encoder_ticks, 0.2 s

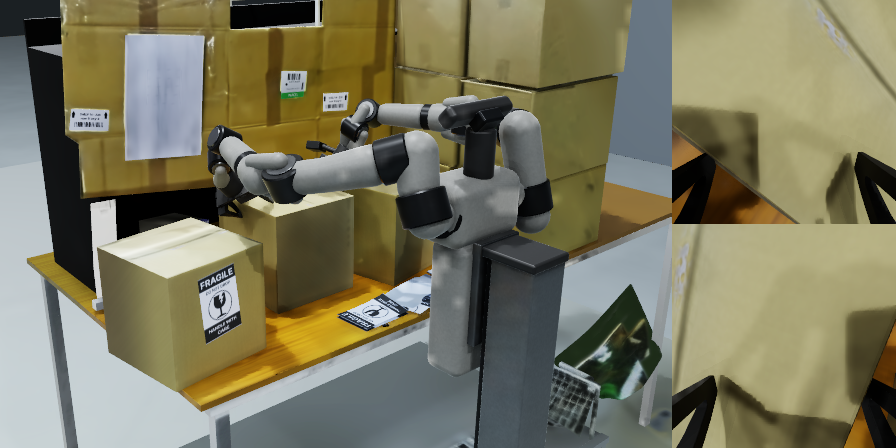R joints -79 24 -60 -56 108 64 2, 564 -69 253, 24 49 -84, 29 -86 -42, 90. L joints -67 29 -39 -60 35 59 -70, 579 129 252, 9 -70 -71, -68 -56 47, 90. Camera -981 1166 885, 72 -60 -34, -64 -77 0
1153,2326,1371,1415,3279,2774,2068,90,1285,2374,1610,1363,2444,2723,1253,90

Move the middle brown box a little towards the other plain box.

1163,2342,1370,1394,3269,2767,2041,89,1290,2368,1613,1376,2431,2705,1240,89
